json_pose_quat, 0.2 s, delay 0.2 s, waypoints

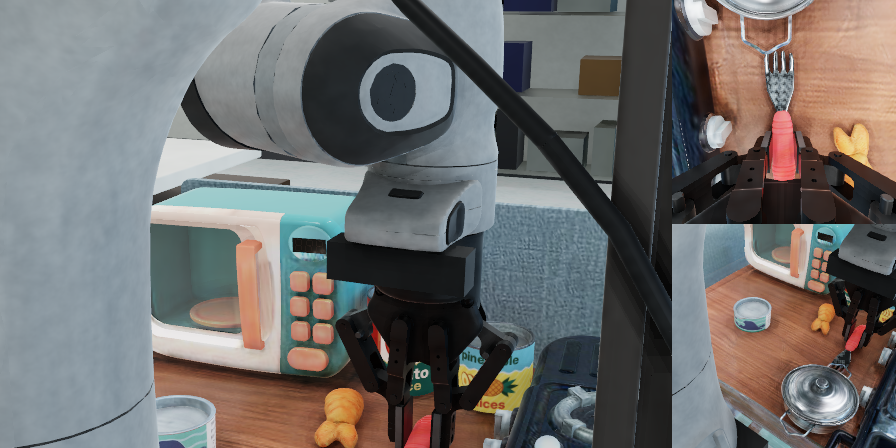R 311 -85 26, -1 1 -100, 0 100 1, 19. Camera -272 -252 332, 90 36 -24, 37 -93 0
{"arm": {"position": [0.311, -0.085, 0.026], "rotation": [0.003, -0.001, -1.000, -0.007], "gripper": 0.019}}

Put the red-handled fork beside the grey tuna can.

{"arm": {"position": [0.333, -0.033, 0.066], "rotation": [-0.001, 0.102, -0.995, 0.000], "gripper": 0.000}}
